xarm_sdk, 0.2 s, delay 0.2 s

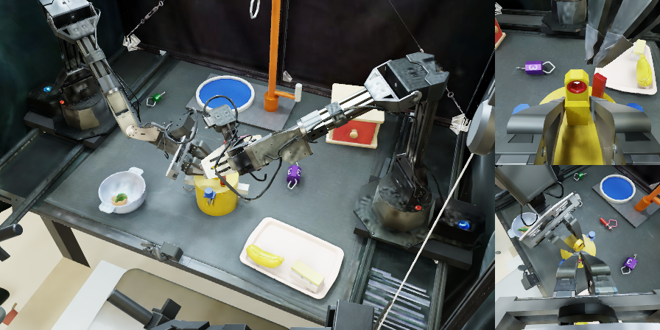R -127 -46 172, 42 58 -70, 81 -58 0, 0. L -111 -23 122, 17 -90 -40, -98 -18 -1, 24. Camera -772 -386 948, 62 26 -74, 39 -92 0
right.set_servo_cartesian([-127.2, -46.3, 171.8, 179.9, -45.6, 54.5])
right.set_gripper_position(0)
left.set_servo_cartesian([-111.4, -22.6, 122.1, -178.3, -66.4, -81.5])
left.set_gripper_position(322)

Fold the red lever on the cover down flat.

right.set_servo_cartesian([-132.2, -48.4, 144.6, 180.0, -45.9, 54.8])
right.set_gripper_position(6)
left.set_servo_cartesian([-111.5, -22.6, 122.2, -178.2, -66.4, -81.6])
left.set_gripper_position(0)
